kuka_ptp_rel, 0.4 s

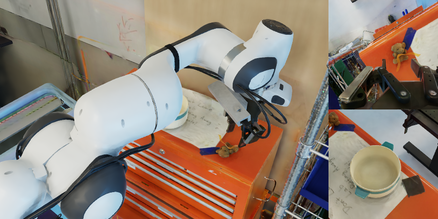R joints -15 43 2 -55 4 92 11, 717 -148 87, -6 10 -99, 42 91 6, 56. Camera 75 -425 798, 57 47 -67, 64 -77 0

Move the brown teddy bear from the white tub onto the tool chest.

PTP_REL {A1 0.09, A2 -0.17, A3 -0.07, A4 -0.12, A5 -0.18, A6 0.14, A7 0.02}
GRIP(65.5)
